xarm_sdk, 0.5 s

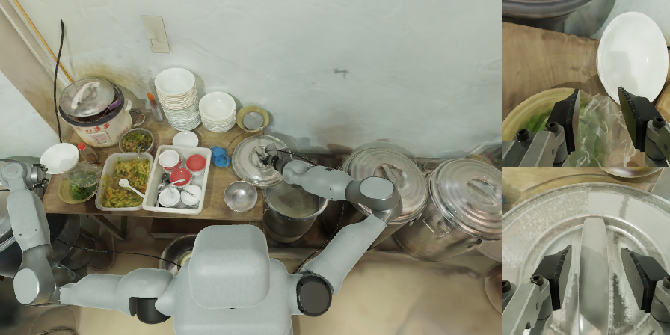R 657 -124 70, 69 34 -64, 44 -90 -1, 45. L 496 788 154, 46 29 -84, 86 7 50, 32. Camera -97 -25 1246, 50 -3 -87, -2 -100 3
right.set_servo_cartesian([657.1, -123.9, 69.8, -179.5, -50.2, 25.8])
right.set_gripper_position(378)
left.set_servo_cartesian([495.7, 788.3, 153.9, 149.2, -12.7, 101.8])
left.set_gripper_position(275)

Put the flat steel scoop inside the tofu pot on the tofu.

right.set_servo_cartesian([730.1, -127.0, 165.2, -180.3, -40.9, 17.1])
right.set_gripper_position(380)
left.set_servo_cartesian([495.8, 788.3, 154.0, 149.2, -12.6, 101.8])
left.set_gripper_position(280)
